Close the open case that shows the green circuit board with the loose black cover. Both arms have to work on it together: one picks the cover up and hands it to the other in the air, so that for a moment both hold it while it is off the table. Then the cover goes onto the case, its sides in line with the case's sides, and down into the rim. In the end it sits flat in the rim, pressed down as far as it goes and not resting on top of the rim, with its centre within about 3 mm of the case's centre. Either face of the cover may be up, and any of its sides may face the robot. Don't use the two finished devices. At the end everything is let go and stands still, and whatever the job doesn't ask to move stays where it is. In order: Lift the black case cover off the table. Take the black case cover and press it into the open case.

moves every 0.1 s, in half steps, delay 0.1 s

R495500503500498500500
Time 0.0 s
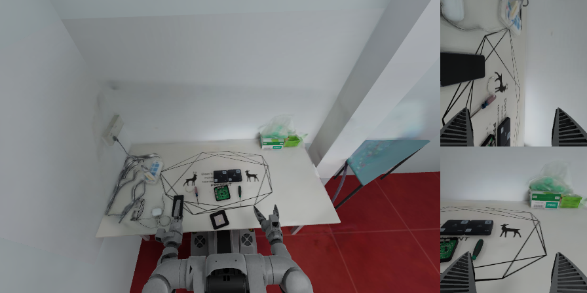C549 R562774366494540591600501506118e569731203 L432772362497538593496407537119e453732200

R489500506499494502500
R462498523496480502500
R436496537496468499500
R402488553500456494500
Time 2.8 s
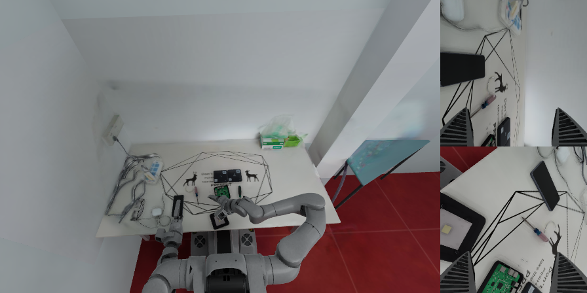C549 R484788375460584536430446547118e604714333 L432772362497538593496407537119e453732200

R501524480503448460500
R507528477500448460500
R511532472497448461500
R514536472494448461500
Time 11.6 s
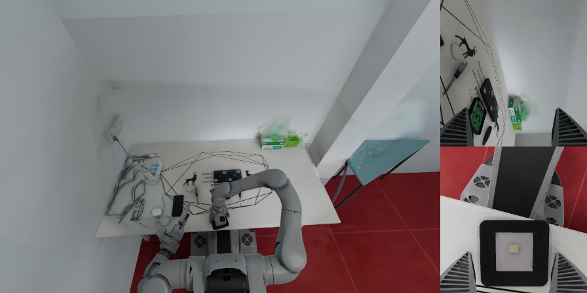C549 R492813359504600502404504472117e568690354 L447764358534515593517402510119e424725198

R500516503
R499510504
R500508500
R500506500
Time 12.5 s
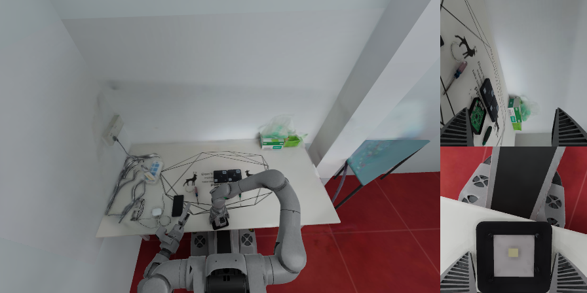C549 R491816359504600502404504472117e567691354 L447764358534515593517402510119e424725198

hold
R500502500501500498500
hold
R500502500501500498495
R503500500501500498495
hold
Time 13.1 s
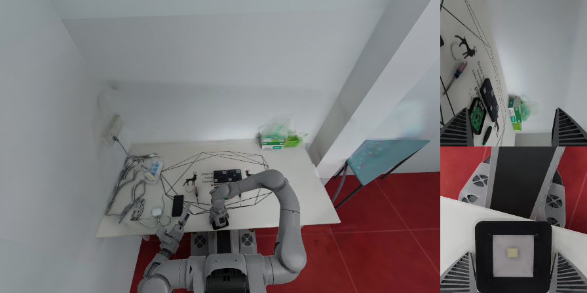C549 R491816359504600503404505472115e566692354 L447764358534515593517402510119e424725198

hold
hold
hold
R500500500500498500477
R500500500500498500477
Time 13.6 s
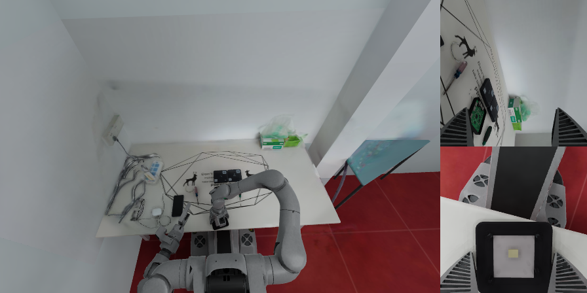C549 R491816359505600503404505472109e566692354 L447764358534515593517402510119e424725198

R500500500500500500485
R499500502500500500485
R499500502500500500485
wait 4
R500492500 L503500497500502500500
R500486500 L504498495502504501500
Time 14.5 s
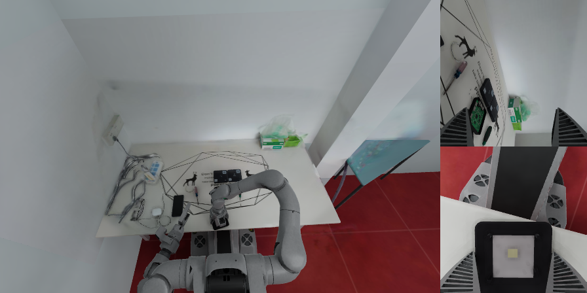C549 R492816359505600503404505471106e567691354 L447764358534515593517402510119e424725199

R493456502489506506490 L513498488506510502500
R487428502481512516490 L523498480507514504500
R481418513475522529490 L528500477512520505500
R478420513469530539490 L531500479515526505500
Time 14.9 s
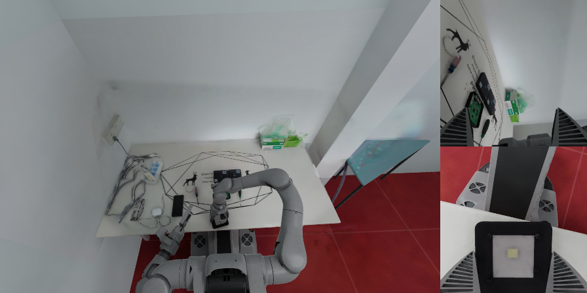C549 R491808358498600494403497477106e572689353 L451763355541511590519402503119e421725200

R479428519469536542490 L526502491517528504500
R478436516469538542490 L524498500519528506500e450542546
R477442512469540542490e586550455 L516496512520528504500
R477442512471540543490e581556451 L514494520521528503500
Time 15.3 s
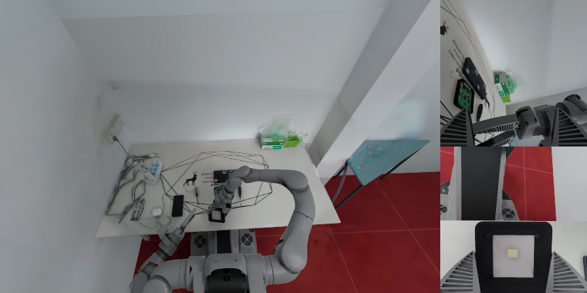C549 R486794360467592477406467504106e589692347 L456763353558502582521403487119e412730207

R481448510469538545490 L509494526523526504500
R481448510469536545490 L509494529523526504500
R478446513469536545490 L508494531523524504500
R478444513471534546490 L507494532523522504500
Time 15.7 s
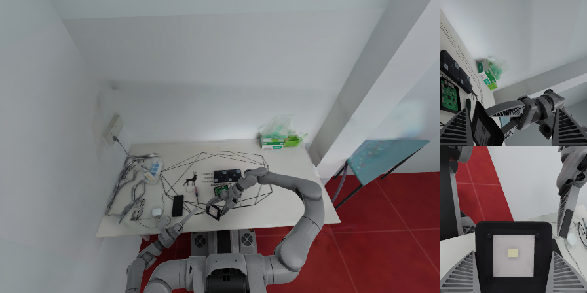C549 R481783362435571473425445536105e602703337 L459763358572491569519407469119e401739222

R480442514470528548490 L505492531523522501500
R481440513465524549490 L504490532524520502500
R481442513465518547490e494576479 L506492529524518502500
R482446511466514545490e481580486 L508490525523518501500
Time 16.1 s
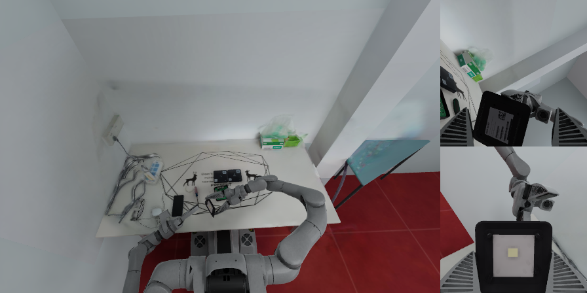C549 R476768366409535475458435563105e606715331 L462762363583481552512414450119e393745240

R487464502470508535490 L506490521518514500500
R489472501477504527490 L504492517516510500500
R492480501486500517490 L502494510510504501500
R496492499493500508490 L499494507507502501500
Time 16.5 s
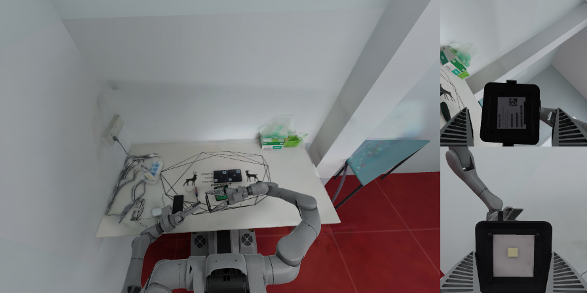C549 R474762366404513475472439574105e603724329 L463762365587476544507419442119e390747251

R497494500 Le489490509
R500496500 Le489488504
R500496500
hold
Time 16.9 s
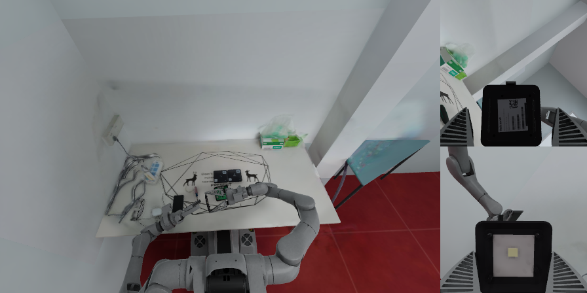C549 R473761366404511475473440575105e602725330 L463761366587476542507421440119e389746253

hold
hold
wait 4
L510500501
L519500503498498499500
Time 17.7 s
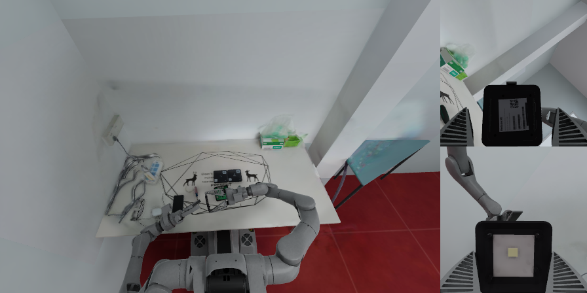C549 R473761366404511475474440576105e602725329 L464761366587476543508420440119e389747253

L543494508
L563492512
L552488510
L535486509e503504505
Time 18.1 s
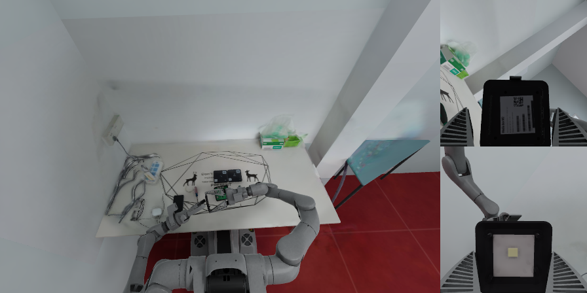C549 R473761366404511475474440576105e602725329 L473762368587476544508420441119e391749252

L519490506e496498505
L509492502
L504492501
L504494501
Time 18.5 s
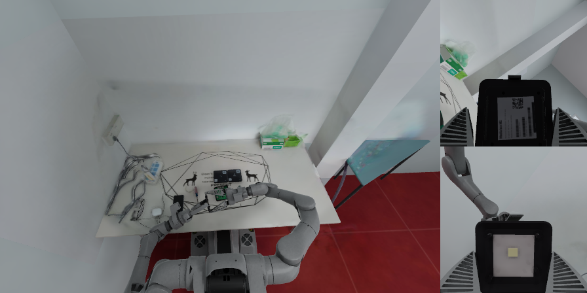C549 R473761366404511475474440576105e602725329 L475761369587476544508420441119e391750253

L502494501
L502494501
L502496501
L500496500500500500493
L500498500500500500493
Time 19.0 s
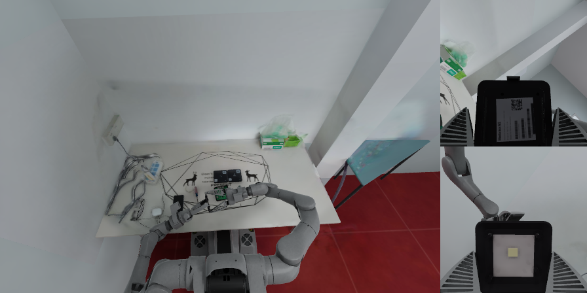C549 R473761366404511475474440576105e602725329 L476760369587476543507420440118e391750253

hold
hold
hold
hold
L500502500499500502477
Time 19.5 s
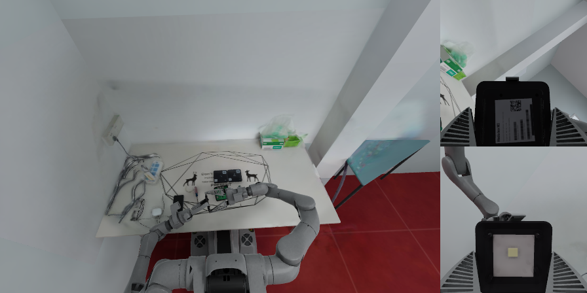C549 R473761366404511475474440576105e602725329 L476760369587475543507420440112e391750253

L500502500500500500477
L500502500500500500484
L500502500500500500484
L500502500500500500484
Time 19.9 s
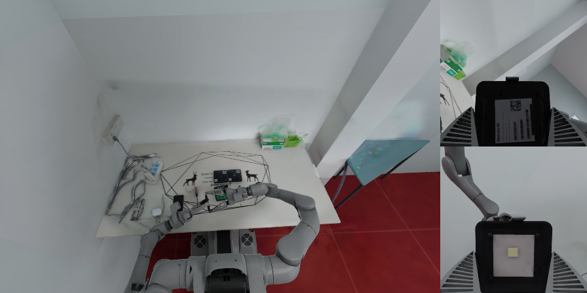C549 R473761366404511475474440576105e602725329 L476760369587476543507420440106e391750253

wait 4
R502500501500500500515
R500500503500500500515
R499500502500500500512
hold
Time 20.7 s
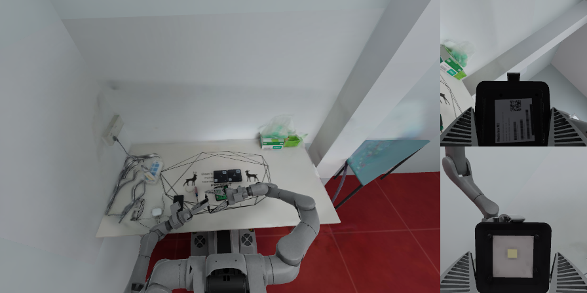C549 R473761366404511475474440575117e602725329 L476761369587476543508420440106e391750253

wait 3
R502500501 L494500500
R504500501 L490502502497502500490
R511500502 L485520521491506516490
R519498506 L481534537488510532490
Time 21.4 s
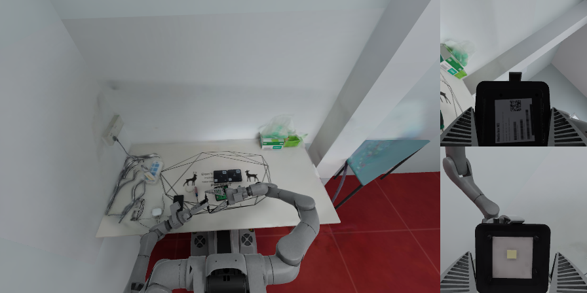C549 R473761366404511475474440576117e602726329 L475762369588478543508419442106e390748255

R526498507 L485542551497512550490
R532500506e507512485 L490546557503516561490
R534500506e509514484 L494544559510520564490
R534506506 L494538559516520564490
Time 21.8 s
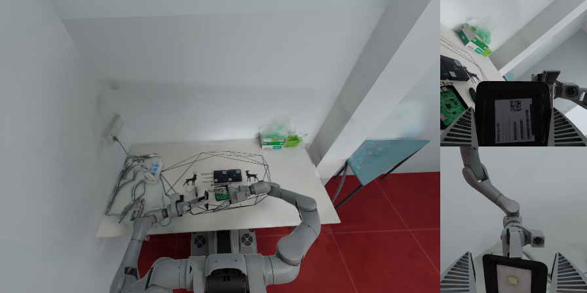C549 R478760367404511474473440575117e603726328 L473772379593512534531424442106e382739270

R533504505 L493536560522520561490
R532500506 L494532559523524559490
R533502505 L493528560523526559490
R533502505500500497500 L492520564526526559490
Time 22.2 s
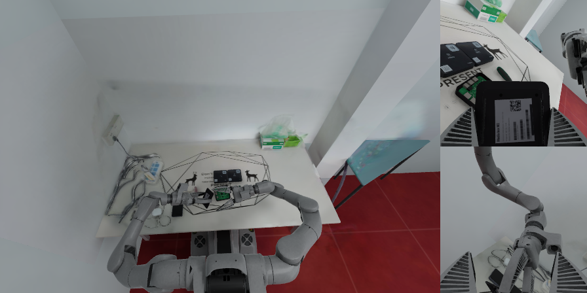C549 R485760369404510475474440576117e605727326 L473786389582553521549454426106e379727293

R532500506502500494500e514504481 L495516564525528556490
R532498509502502494500e515504479 L497516561522530554490
R531508503498502493500 L500512558519528548490
R528506501499502492500 L504508554517528544490
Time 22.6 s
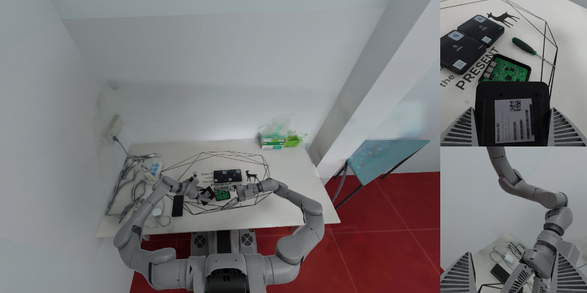C549 R491760370404514475472440575117e607726324 L471796398559579514544483412105e384719313

R520500504502502491500 L503504542511522533490
R516502503502500491500 L503498534506518524490
R510502501 L500496521502510513490
R504502498e503506490 L504490514502504504490
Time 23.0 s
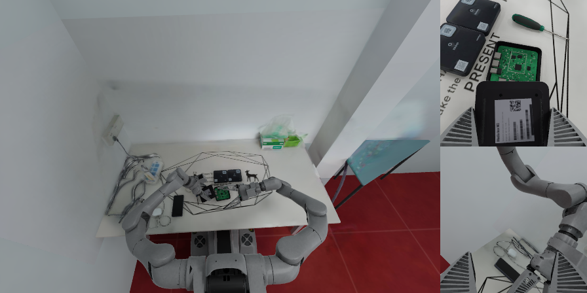C549 R494760371405519476470441575117e610724322 L472799403545589511534494406105e390713325

Re503510490 L502496507e502480510
R502510494 Le500482506
R502510494 L495492509
R503504497 L496496505
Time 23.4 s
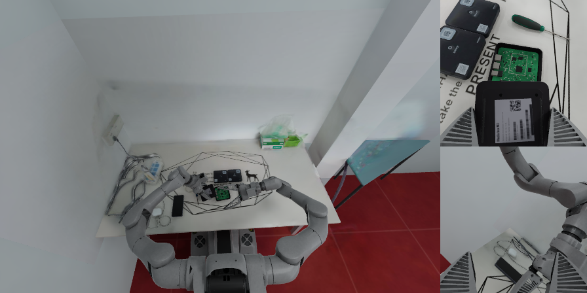C549 R494759371405519476470441575117e610725322 L472798404544589511533495406105e391710327

R503504497
R501504498
hold
hold
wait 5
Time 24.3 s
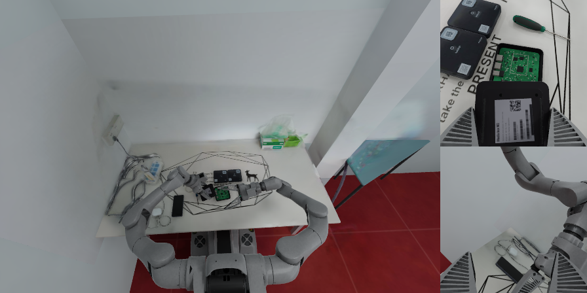C549 R494760371405519476469441575117e610725321 L472798404544589511534495406105e391710328

hold
L509500502500502503490
L517502504
L546504511501506511490
L569512515501512517490
L594508520501516517490
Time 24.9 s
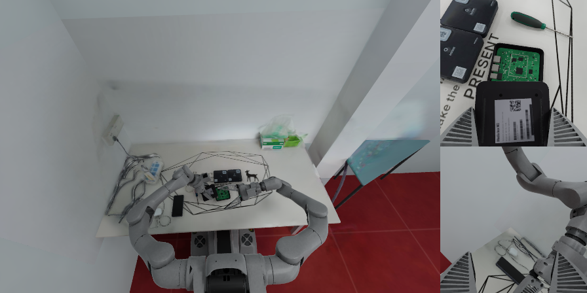C549 R494760371405519476469441575117e610725321 L477801405539592509531496405105e397710332

L597512523500516518490e608466577
L588518520501512514490e601470561
L576514526503508508490
L548518512502506504490
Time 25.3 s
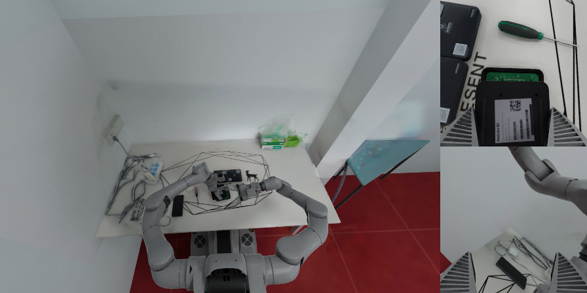C549 R494760371405519476469441575117e610725321 L495806408529596505522499402105e415706345

L527518505
L509512505
L503510500
L501506498
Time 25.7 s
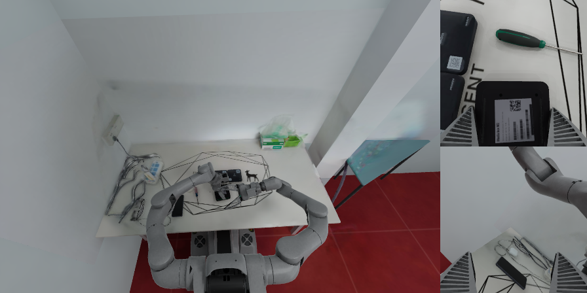C549 R494760371405519476469441575117e610725321 L499808409528596506520500402105e421706348

L501504498e503494503
Le503492503
L502496504
hold
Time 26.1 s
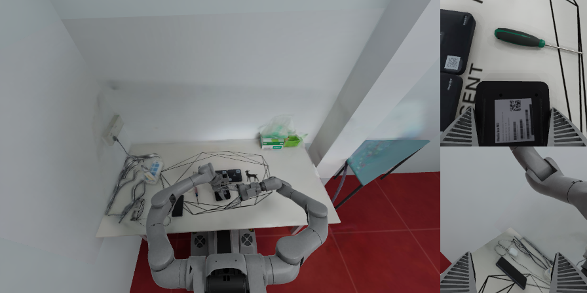C549 R494760371405519476469441575117e610725321 L499809409528596506520500402105e421706348

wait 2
L500504500
L498510499
L500510497
L501512496
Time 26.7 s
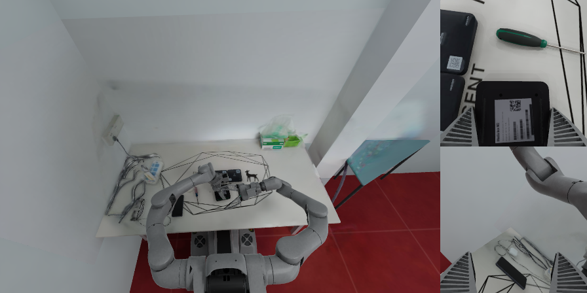C549 R494760371405519476469441575117e610725321 L499809410528596506520500402105e421706348

L500514497
L501514496
L500512494
L498512496
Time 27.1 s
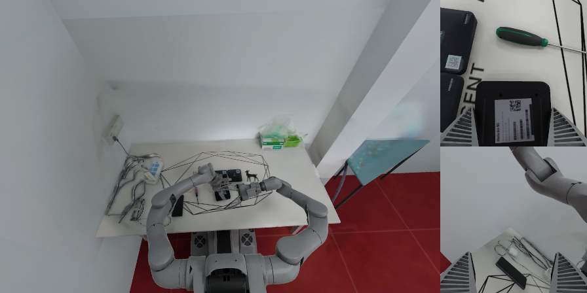C549 R494760371405519476469441575117e610725321 L499810410528596506520500402105e421706348

L498512496
L498512496
L497512495
L497512495
L497512495
L497512495
L497512495
L497512495
L497506495
L498500496
L498498496
L497498495
